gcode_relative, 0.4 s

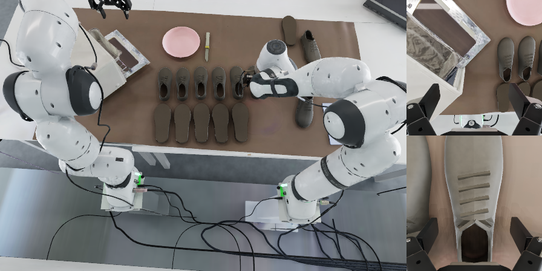R 475 -202 23, 14 1 -99, 8 -100 0, 88. L 555 409 332, -8 -3 -100, 0 -100 3, 88. Camera -180 20 1085, 33 2 -94, 6 -100 0

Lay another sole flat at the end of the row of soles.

T1 G91 G1 X25.5 Y-14.1 Z47.5 A-0.2 B0.1 C0.0 S88.4
T2 G91 G1 X0.0 Y0.0 Z0.0 A0.0 B0.0 C0.0 S88.4
